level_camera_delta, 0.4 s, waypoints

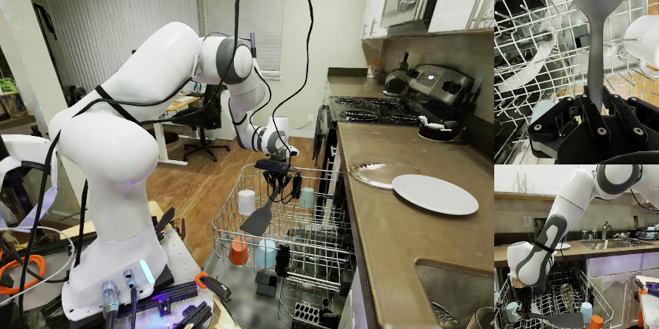R 137 607 919, 4 100 -4, -87 5 49, 26. Camera 410, 0 46 89, 100 0 0

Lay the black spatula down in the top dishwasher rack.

R498499496500500500475
